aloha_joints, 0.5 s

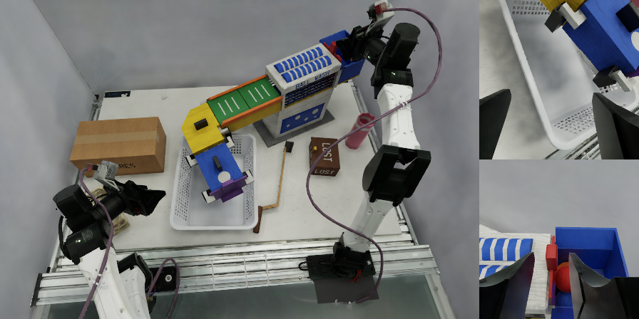R joints -15 112 113 -3 -38 -5, 579 -354 380, 92 39 -3, 39 -92 6, 36. L joints 28 34 36 -36 63 1, 203 242 213, 75 -61 -26, -45 -76 48, 83. Camera -141 10 932, 51 -3 -86, -7 -100 -1
[0.487, 0.591, 0.625, -0.631, 1.100, 0.026, 0.99, -0.262, 1.962, 1.976, -0.053, -0.669, -0.081, 0.43]

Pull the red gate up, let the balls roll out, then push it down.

[0.487, 0.591, 0.625, -0.631, 1.100, 0.026, 1.00, -0.230, 1.985, 1.975, 0.014, -0.615, -0.067, 0.42]
